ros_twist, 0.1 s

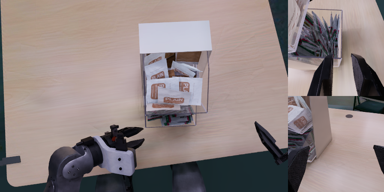R 166 -278 190, 89 38 -27, 38 -92 -6, 82. L 165 -1 118, 23 -82 -53, -88 5 -46, 22. Camera 140 -11 715, 19 -2 -98, -14 -99 -1

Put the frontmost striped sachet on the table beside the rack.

right_twist: {linear: {x: 0.000, y: 0.000, z: 0.000}, angular: {x: 0.00, y: 0.00, z: 0.00}}
right_gripper: {position: 0.082}
left_twist: {linear: {x: 0.003, y: -0.074, z: 0.010}, angular: {x: 0.02, y: -0.07, z: -0.05}}
left_gripper: {position: 0.022}
